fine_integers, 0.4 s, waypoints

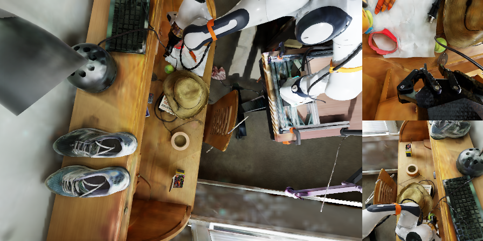R 752 -314 115, 47 13 -87, 30 91 29, 41. Camera 718 148 944, -1 -6 -100, -99 12 0
75154,-31356,11541,5118,26166,3040,4055

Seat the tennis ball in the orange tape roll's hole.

75481,-30405,11763,5152,26081,3634,4000
